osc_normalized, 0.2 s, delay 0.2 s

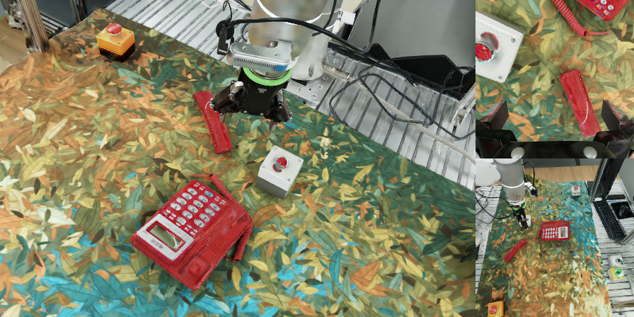R 397 21 142, -7 -11 -99, 44 -89 7, 97. Camera 923 211 777, -56 -20 -80, -48 87 11

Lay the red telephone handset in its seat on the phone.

[-0.141, -0.205, -0.172, 0.000, 0.093, 0.233, -1.00]
